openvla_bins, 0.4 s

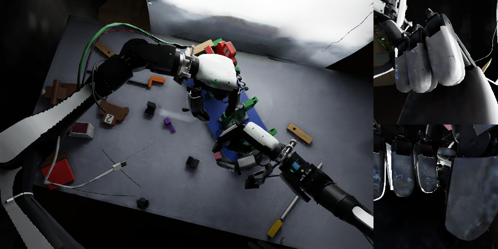R 81 79 785, -93 22 -30, 31 90 -30, 15, tips 44 95 69, 47 53 74, 26 78 11, 41 75 -2, 54 74 -18. L 73 -22 745, 20 96 21, 98 -20 -1, 36, tips 39 -102 76, 40 -39 79, 23 -72 15, 36 -75 1, 52 -72 -12. Camera 985, 0 -24 -97

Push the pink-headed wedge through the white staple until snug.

131 102 125 115 119 149 0 128 128 128 128 128 128 128 128 128 128 128 128 128 128 128 128 128 128 128 128 128 92 128 128 128 128 128 128 128 128 128 128 128 128 128 128 128
